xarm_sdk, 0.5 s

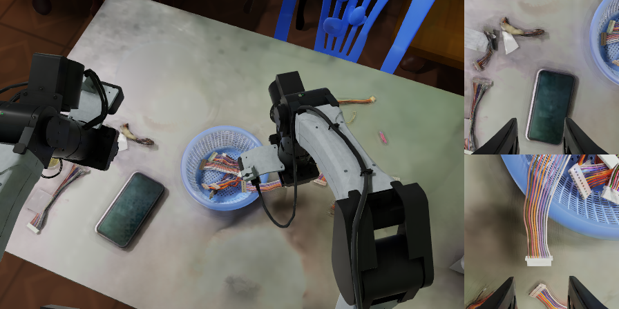R 323 -140 83, -2 0 -100, 95 31 -2, 38. L 305 191 216, 35 -9 -93, -26 -96 0, 34. Camera 0 -42 872, 42 2 -91, 4 -100 0
right.set_servo_cartesian([323.3, -140.5, 82.9, -179.0, -0.1, 107.8])
right.set_gripper_position(332)
left.set_servo_cartesian([305.0, 191.0, 216.2, -180.0, -21.2, -15.2])
left.set_gripper_position(292)

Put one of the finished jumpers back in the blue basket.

right.set_servo_cartesian([319.2, -140.0, 78.2, -178.4, 0.1, 109.9])
right.set_gripper_position(329)
left.set_servo_cartesian([305.1, 190.9, 216.1, -179.9, -21.1, -15.2])
left.set_gripper_position(294)
